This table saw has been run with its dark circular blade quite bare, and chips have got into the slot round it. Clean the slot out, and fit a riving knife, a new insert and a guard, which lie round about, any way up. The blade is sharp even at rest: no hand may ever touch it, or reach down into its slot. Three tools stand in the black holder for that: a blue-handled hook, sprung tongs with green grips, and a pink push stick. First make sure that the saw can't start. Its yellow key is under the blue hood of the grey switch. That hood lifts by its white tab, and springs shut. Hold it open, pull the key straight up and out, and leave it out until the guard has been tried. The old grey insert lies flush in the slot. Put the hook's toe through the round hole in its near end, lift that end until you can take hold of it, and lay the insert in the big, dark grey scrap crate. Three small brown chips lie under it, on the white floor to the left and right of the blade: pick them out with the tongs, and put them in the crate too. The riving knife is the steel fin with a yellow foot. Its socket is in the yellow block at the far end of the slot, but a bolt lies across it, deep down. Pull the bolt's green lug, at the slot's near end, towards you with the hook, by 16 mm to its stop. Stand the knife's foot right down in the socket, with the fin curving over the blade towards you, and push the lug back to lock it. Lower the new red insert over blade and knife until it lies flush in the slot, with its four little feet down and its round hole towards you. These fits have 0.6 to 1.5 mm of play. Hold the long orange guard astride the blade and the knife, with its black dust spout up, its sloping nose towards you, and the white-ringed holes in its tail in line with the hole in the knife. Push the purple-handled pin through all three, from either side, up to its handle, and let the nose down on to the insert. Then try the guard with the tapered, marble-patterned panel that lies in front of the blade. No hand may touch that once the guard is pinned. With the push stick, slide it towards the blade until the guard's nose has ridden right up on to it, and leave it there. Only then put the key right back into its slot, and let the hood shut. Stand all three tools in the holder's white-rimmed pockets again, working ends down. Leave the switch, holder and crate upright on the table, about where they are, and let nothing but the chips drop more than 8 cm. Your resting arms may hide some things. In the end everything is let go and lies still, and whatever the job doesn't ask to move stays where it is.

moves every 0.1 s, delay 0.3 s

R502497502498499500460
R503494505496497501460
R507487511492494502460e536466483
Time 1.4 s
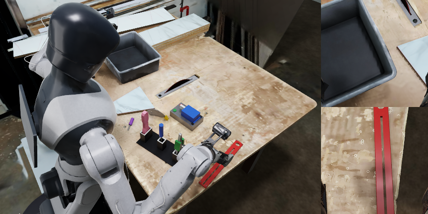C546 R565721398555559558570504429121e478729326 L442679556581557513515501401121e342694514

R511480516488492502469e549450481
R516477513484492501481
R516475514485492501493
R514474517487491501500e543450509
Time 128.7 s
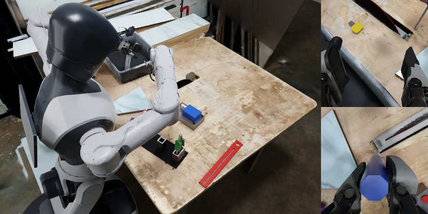C546 R495717519492585552599502512021e505665407 L468705553587546484482500402066e354642523

R500508500
R500503500
hold
hold
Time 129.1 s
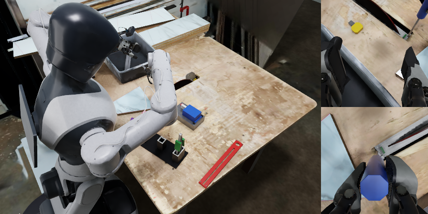C546 R494725522493585552599501511021e503668410 L468705553587546484482500402066e354642523

hold
R501505501
R502509502499500499490
R502513501
R500513500
R500514499
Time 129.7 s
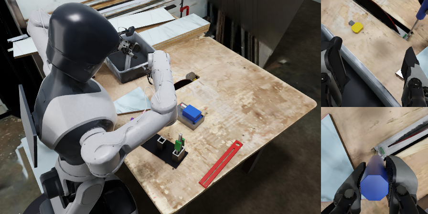C546 R495727522494586551599501511021e503669410 L468705553587546484482500402066e354642523

R500514500
R500509499
R500503499
R503500503
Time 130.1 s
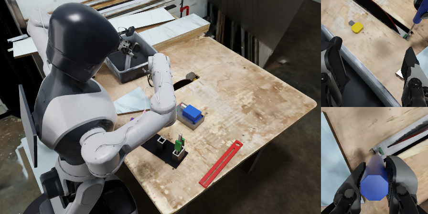C546 R495731522494586551599501511021e502671411 L468705553587546484482500402066e354642523

R507500505
R508500505
R507500505
R506501504
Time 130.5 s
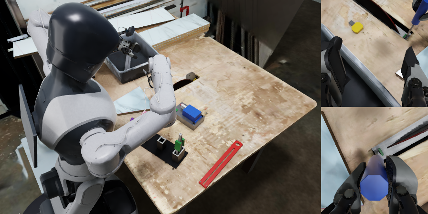C546 R495732523494586551599501511021e502672411 L468705553587546484482500402066e354642523

R506501504
R506501504
R506500503
R505500502
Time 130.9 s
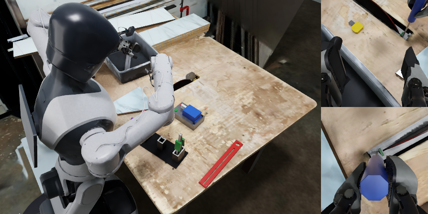C546 R498732524493586551599501511021e500672413 L468705553587546484482500402066e354642523

R505500501
R504500501
R503500500
R503500500
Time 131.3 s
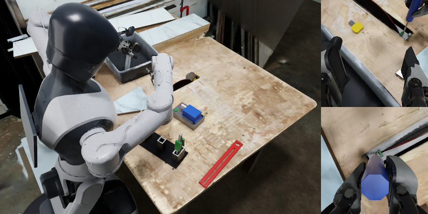C546 R498733525493586551599501512021e499672414 L468705553587546484482500402066e354642523

R503500500
R503500500
R503500500
R503500500
R503500500
R502500500
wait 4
R498496498
R495492495
R495480496
R495470498
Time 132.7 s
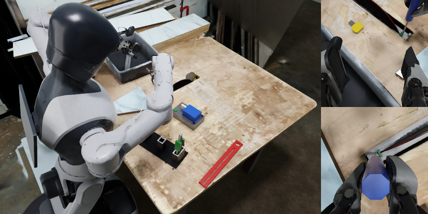C546 R499733525494586551599501511021e499672414 L468705553587546484482500402066e354642523

R495468495
R496471490501498501490
R498478473502494501490
R499483459502492501490
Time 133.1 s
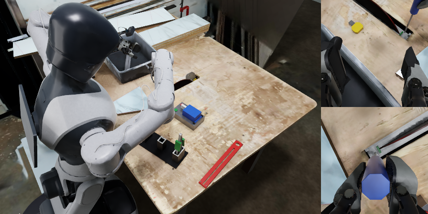C546 R499725524495586551599500510021e501668412 L468705553587546484482500402066e354642523

R502485445503491502490e537505444
R503483438503491501490e535509436
R503484434503491501490
R502484433503491501490
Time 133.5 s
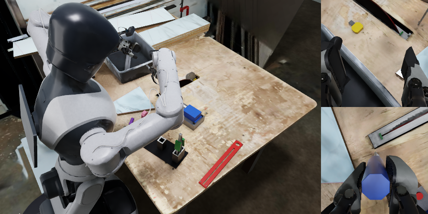C546 R499716512491585553598500518021e510665399 L468705553587546484482500402066e354642523

R502486432503492501490
R502486433503493501490
R501486433503493500490e501512434
R502486433503493500490e495513434
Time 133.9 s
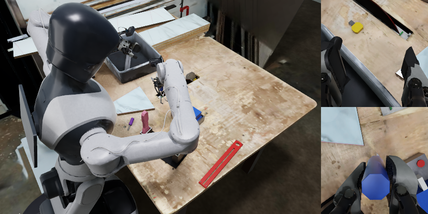C546 R500710486483582555595499531021e520667374 L468705553587546484482500402066e354642523

R499490433501492500490
R499494432499493500490
R497497438497493499490
R496500444495494498490
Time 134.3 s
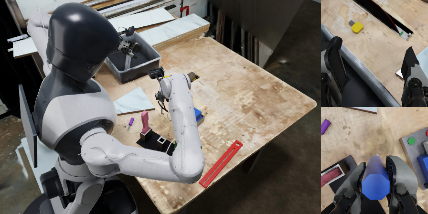C546 R501705459477580556591497541021e520671348 L468705553587546484482500402066e354642523

R495501456496494498490
R496501465497495499490
R496500477497497499490
R496500486
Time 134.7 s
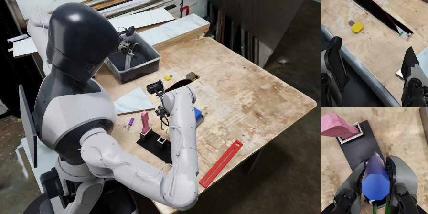C546 R500705436473583549587498550021e514671328 L468705553587546484482500402066e354642523

R495499493
R497499497
R497499499
R496500499
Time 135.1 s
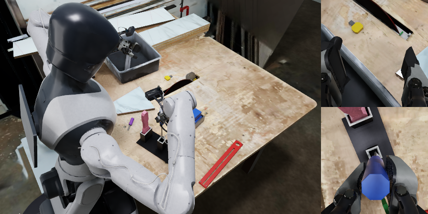C546 R500705427473585546585499552021e511671322 L468705553587546484482500402066e354642523

R496499499
R497499499
R497499499
R497500499
R497500499
R497500499
R496499500
R496499500
R497500500
R497500499
R497500499
R497509499
R497518499
R494526498499498499490
R492528497
R493518497
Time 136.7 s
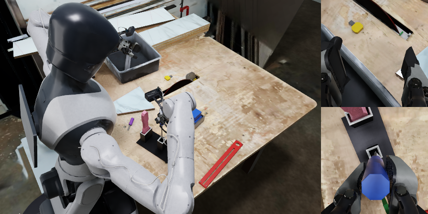C546 R500707427474585546585498552021e510672321 L468705553587546484482500402066e354642523

R493515497500499499490
R494516499
R492517497500499499490
R494514498
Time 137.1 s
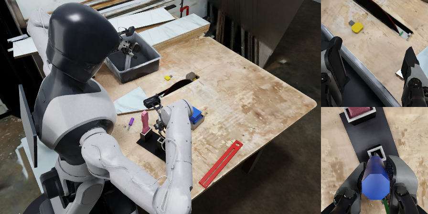C546 R499715426475585546585496553021e509674320 L468705553587546484482500402066e354642523

R494510498499500499490
R495508499
R496507499
R497507499
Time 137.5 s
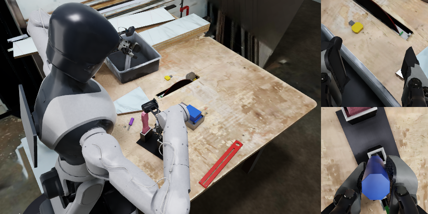C546 R497721426477586546584494553021e508676318 L468705553587546484482500402066e354642523

R497507499
R497507499
R497506499
R497503499500499501524
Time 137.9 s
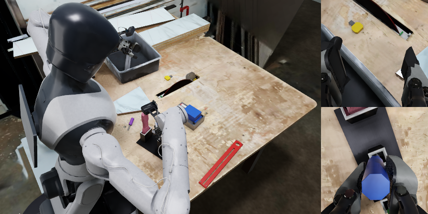C546 R497724426478586546585493553021e507676318 L468705553587546484482500402066e354642523

R497501500500499500524
R497501500500499500519
R497501500500499500505
R497500500
